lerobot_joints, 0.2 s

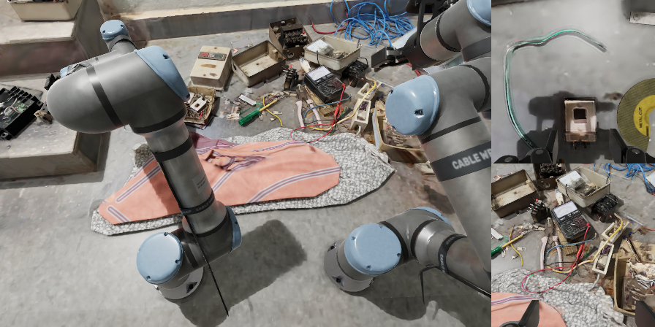R joints -72 -52 -111 -76 80 16, 374 -325 441, 52 -1 -85, -2 -100 0, 87. L joints -64 -119 -91 -60 90 -60, 639 424 76, 0 1 -100, 100 -7 0, 52. Camera -162 40 942, 50 0 -87, -4 -100 -2
{"right_j1.pos": -71.9, "right_j2.pos": -52.3, "right_j3.pos": -111.4, "right_j4.pos": -76.3, "right_j5.pos": 80.5, "right_j6.pos": 16.0, "right_grip.pos": 99, "left_j1.pos": -64.0, "left_j2.pos": -119.5, "left_j3.pos": -91.1, "left_j4.pos": -59.6, "left_j5.pos": 90.1, "left_j6.pos": -60.3, "left_grip.pos": 59}

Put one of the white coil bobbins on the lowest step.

{"right_j1.pos": -71.9, "right_j2.pos": -52.3, "right_j3.pos": -111.4, "right_j4.pos": -76.3, "right_j5.pos": 80.5, "right_j6.pos": 16.0, "right_grip.pos": 100, "left_j1.pos": -63.9, "left_j2.pos": -120.7, "left_j3.pos": -92.8, "left_j4.pos": -56.2, "left_j5.pos": 89.9, "left_j6.pos": -61.0, "left_grip.pos": 59}
